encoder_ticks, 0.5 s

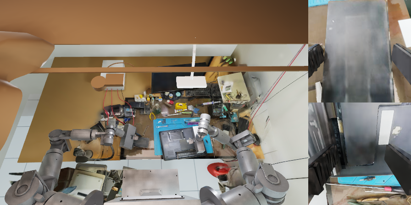R joints 146 -57 -135 -107 61 132 -24, 334 -331 90, 1 -10 -99, 100 9 0, 55. L joints 29 59 2 -101 -70 51 13, 373 88 44, -10 -57 -81, -98 18 0, 79. Camera 69 5 1269, 46 -3 -89, -3 -100 2
3707,1399,511,828,2746,3546,1771,55,2375,2719,2065,900,1255,2632,2193,79

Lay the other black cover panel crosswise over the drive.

3707,1399,511,828,2746,3546,1771,55,2348,2734,2039,905,1225,2668,2196,76
